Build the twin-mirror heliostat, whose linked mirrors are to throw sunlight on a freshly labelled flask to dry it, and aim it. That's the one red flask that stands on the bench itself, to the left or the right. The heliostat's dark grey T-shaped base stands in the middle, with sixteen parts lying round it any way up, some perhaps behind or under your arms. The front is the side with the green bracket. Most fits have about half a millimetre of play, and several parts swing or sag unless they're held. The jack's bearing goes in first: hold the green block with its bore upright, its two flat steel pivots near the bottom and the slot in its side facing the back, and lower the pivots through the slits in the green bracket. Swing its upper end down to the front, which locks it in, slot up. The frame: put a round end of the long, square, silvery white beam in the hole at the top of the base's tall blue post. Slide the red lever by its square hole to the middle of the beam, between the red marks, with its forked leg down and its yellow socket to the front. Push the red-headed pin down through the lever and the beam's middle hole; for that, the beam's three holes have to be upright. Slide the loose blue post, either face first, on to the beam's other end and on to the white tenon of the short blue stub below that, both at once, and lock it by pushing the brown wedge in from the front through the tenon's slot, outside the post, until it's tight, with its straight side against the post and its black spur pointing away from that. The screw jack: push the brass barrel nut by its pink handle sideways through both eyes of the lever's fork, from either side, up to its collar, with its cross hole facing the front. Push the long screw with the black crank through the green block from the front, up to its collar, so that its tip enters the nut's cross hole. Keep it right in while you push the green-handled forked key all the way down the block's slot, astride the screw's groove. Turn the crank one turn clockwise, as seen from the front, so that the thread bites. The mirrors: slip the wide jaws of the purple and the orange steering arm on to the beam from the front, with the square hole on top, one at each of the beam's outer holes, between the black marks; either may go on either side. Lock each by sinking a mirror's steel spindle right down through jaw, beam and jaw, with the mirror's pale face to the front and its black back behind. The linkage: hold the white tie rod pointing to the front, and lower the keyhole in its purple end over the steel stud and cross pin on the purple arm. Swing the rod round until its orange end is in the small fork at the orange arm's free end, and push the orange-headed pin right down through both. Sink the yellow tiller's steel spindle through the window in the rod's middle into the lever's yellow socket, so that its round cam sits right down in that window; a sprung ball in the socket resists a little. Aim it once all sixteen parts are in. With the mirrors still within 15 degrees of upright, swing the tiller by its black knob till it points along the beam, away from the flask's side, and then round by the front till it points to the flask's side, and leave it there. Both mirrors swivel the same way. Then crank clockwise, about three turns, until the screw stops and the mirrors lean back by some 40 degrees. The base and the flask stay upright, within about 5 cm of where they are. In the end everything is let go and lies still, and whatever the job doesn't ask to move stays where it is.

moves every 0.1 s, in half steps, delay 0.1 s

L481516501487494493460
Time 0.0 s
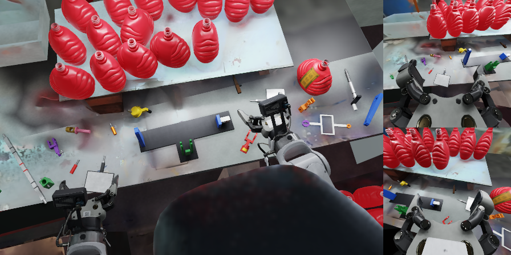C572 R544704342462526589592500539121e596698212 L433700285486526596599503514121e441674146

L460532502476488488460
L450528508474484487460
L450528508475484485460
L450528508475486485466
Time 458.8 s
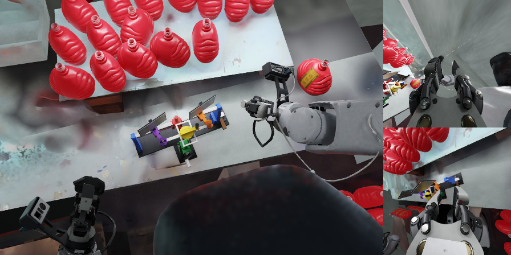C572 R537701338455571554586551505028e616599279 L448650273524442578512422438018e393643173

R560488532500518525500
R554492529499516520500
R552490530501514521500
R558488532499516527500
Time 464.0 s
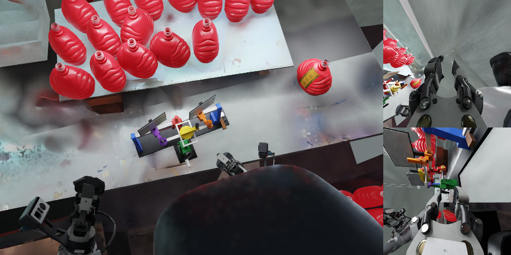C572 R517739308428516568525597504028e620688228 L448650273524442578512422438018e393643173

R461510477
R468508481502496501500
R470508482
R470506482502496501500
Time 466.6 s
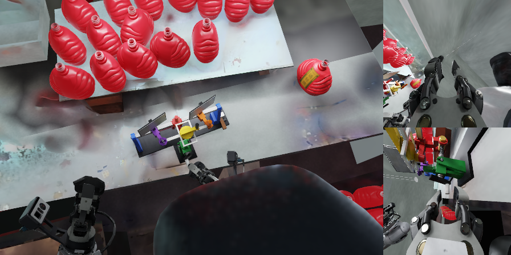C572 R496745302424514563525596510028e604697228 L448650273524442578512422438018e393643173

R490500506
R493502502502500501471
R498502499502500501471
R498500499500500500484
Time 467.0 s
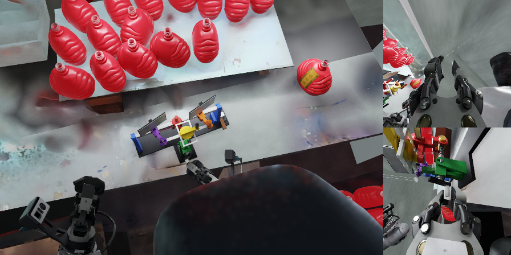C572 R494745303424513563525596510013e603697229 L448650273524442578512422438018e393643173

R498498499500500500490
R498498499499500502490
R500498500499500502490
hold
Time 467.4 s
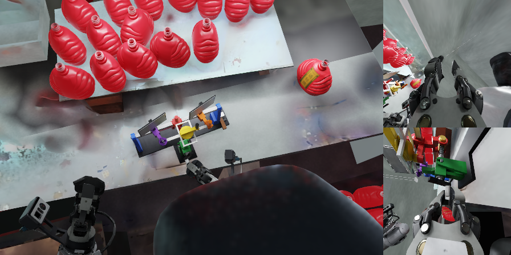C572 R494745303424513563525596510010e603697229 L448650273524442578512422438018e393643173

hold
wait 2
R491492496
R484486492
R482476491
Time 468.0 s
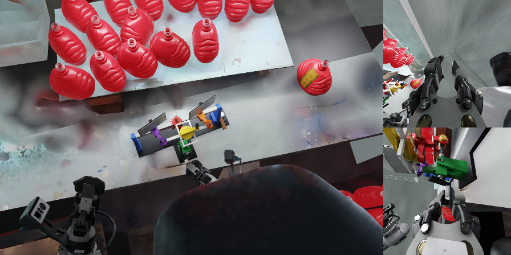C572 R493744303424513563525596510010e603697229 L448650273524442578512422438018e393643173

R487472494498500501490
R497470497
R504472501
R512474503
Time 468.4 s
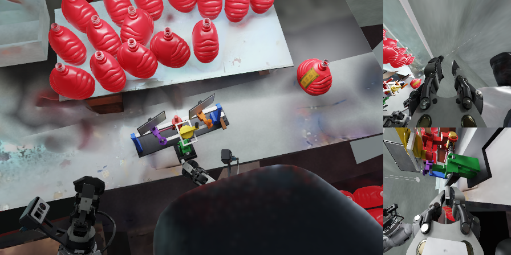C572 R491739302423513563524597509010e603697228 L448650273524442578512422438018e393643173

R517476507
R525482509
R528488510
R530496512
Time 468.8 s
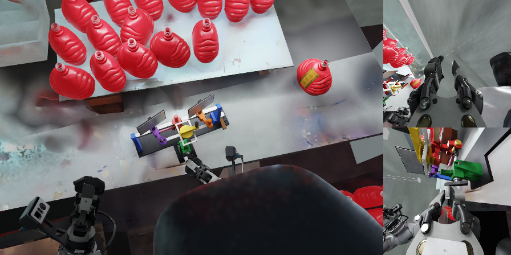C572 R494734303423513563524597509010e607695228 L448650273524442578512422438018e393643173

R530504512
R528512510499500498490
R528518510
R523526508
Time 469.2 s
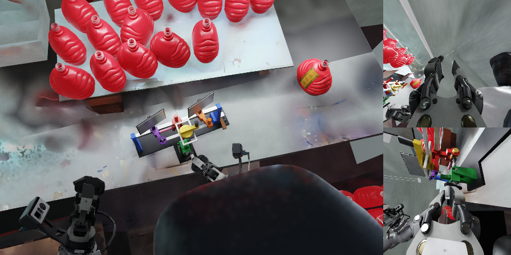C572 R499734305423513562524597509010e610694229 L448650273524442578512422438018e393643173

R519534507
R508536502
R500534500e482510491
R491530496e478512490
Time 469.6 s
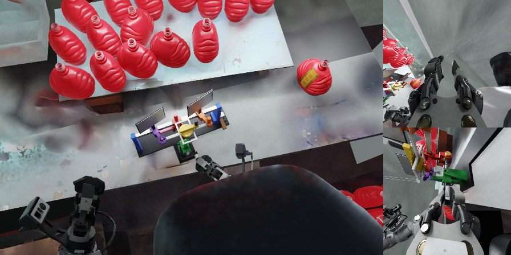C572 R502740306423514562524597509010e610694229 L448650273524442578512422438018e393643173

R485528494
R480520491
R476514490
R483508493
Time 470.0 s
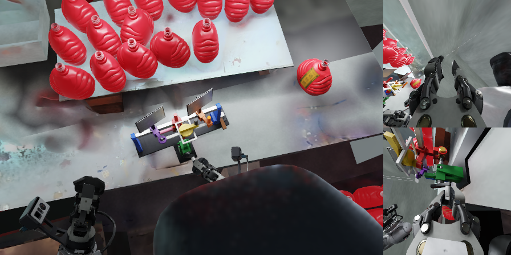C572 R499745304423514563525597508010e606696228 L448650273524442578512422438018e393643173

R483502493
R483498493
R481498493
R488498497
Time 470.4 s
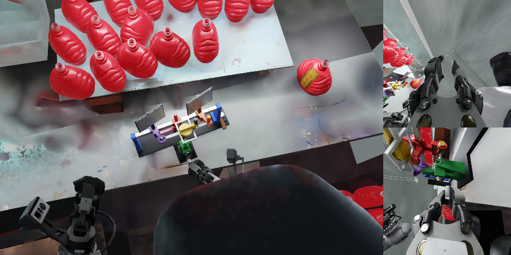C572 R495745303423514562525597508010e603697228 L448650273524442578512422438018e393643173

R486492496
R483484495
R487486494
R497494497
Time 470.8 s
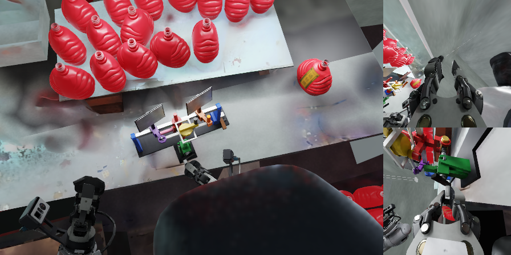C572 R492743302423514562525597508010e602698227 L448650273524442578512422438018e393643173

hold
hold
R496490499
R492478498498500499490
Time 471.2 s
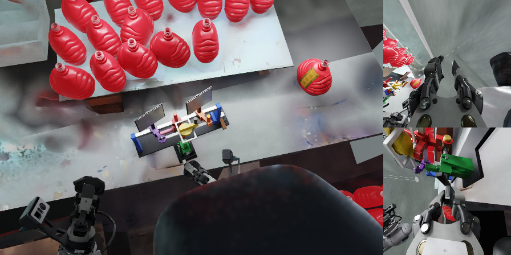C572 R492742302423514562525597508010e602698227 L448650273524442578512422438018e393643173

R496470499
R502470501
R512474503
R517478507
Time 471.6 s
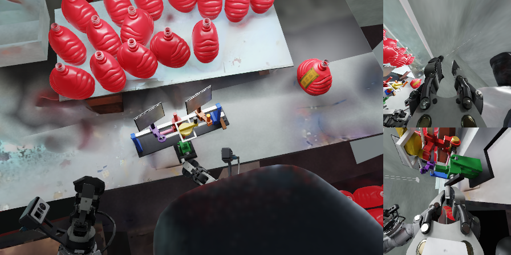C572 R491737302423514562525597508010e604697227 L448650273524442578512422438018e393643173

R523484508
R525488509
R528496510
R528504510
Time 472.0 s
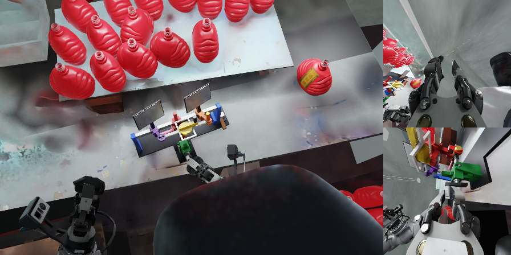C572 R495733303423514562524597508010e608695227 L448650273524442578512422438018e393643173

R527512509
R525518509
R523524508
R519530507
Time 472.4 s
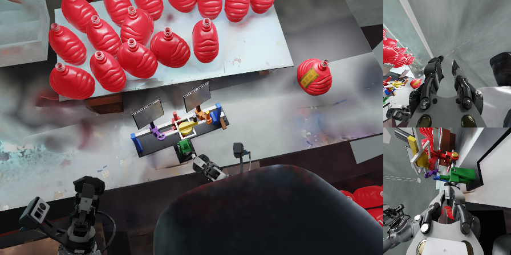C572 R500735305423514562524597508010e610694228 L448650273524442578512422438018e393643173

R510534503
R502534501e483508493
R492530498e477512492
R489528495
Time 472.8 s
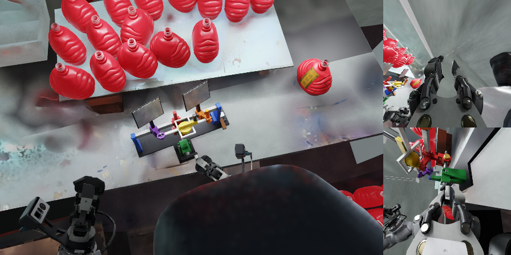C572 R501741305423514562525597508010e609695227 L448650273524442578512422438018e393643173

R481522493
R475518491502500501490
R473510491
R472504488
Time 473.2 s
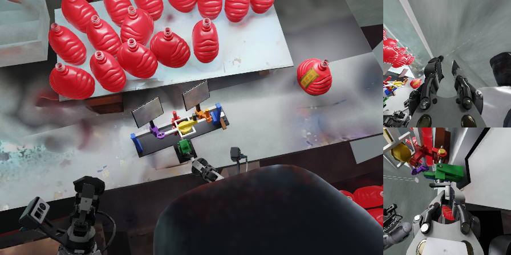C572 R498745304423514563524597509010e604697227 L448650273524442578512422438018e393643173

R472494490
R472488490
R477480492
R481476493
